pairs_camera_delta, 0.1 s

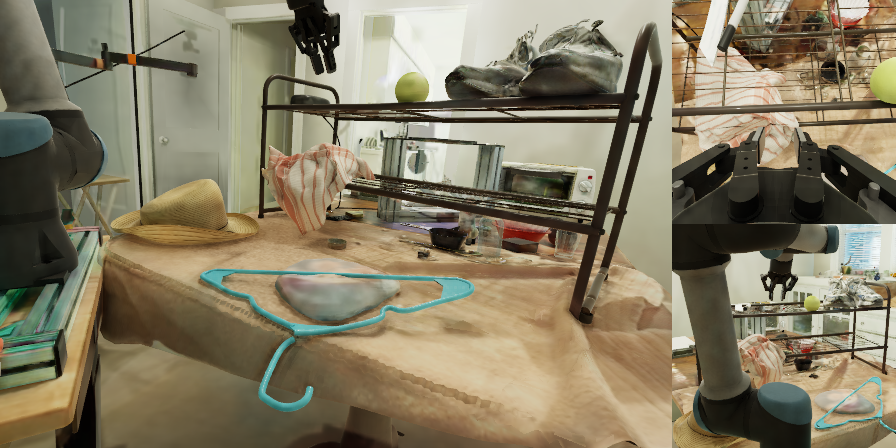R -25 -331 722, 26 81 53, 67 24 -70, 31. Camera 232, 8 -97 -23

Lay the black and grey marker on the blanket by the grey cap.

position x=+4 y=-26 z=+5 rotation rx=+0.9 ry=+0.5 rz=-2.4 grip=+1
